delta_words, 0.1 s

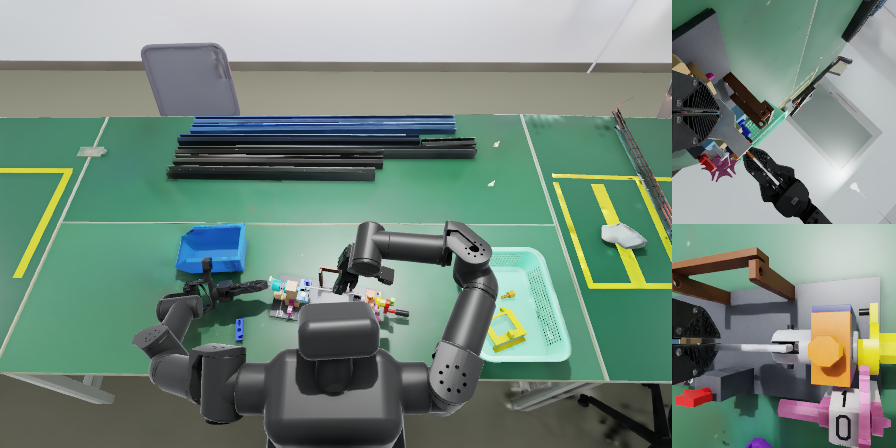R -4 1242 531, -27 96 4, -17 -1 -99, 6. L -256 1284 572, 99 -1 17, 12 -71 -69, 3. Camera 1384, 0 84 54, 100 1 0

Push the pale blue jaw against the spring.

R right 0 close 6 L right 11 near 2 tipaway 0 close 1
